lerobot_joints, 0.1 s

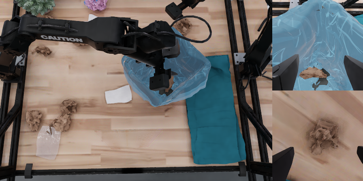R joints -40 104 77 -63 0 11, 218 -214 101, 0 -1 -100, 60 -80 1, 79. L joints -4 124 123 -42 -2 -3, -47 -132 235, -3 -71 -71, -100 2 1, 53. Camera -286 -10 875, 24 -1 -97, -2 -100 1
{"right_j1.pos": -40.3, "right_j2.pos": 103.9, "right_j3.pos": 77.1, "right_j4.pos": -63.5, "right_j5.pos": 0.0, "right_j6.pos": 11.3, "right_grip.pos": 99, "left_j1.pos": -3.8, "left_j2.pos": 123.9, "left_j3.pos": 122.7, "left_j4.pos": -42.1, "left_j5.pos": -2.0, "left_j6.pos": -2.8, "left_grip.pos": 67}

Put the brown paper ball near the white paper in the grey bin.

{"right_j1.pos": -40.3, "right_j2.pos": 106.5, "right_j3.pos": 67.1, "right_j4.pos": -51.0, "right_j5.pos": 0.1, "right_j6.pos": 2.7, "right_grip.pos": 100, "left_j1.pos": -6.9, "left_j2.pos": 113.8, "left_j3.pos": 116.8, "left_j4.pos": -50.0, "left_j5.pos": -4.5, "left_j6.pos": -10.2, "left_grip.pos": 68}
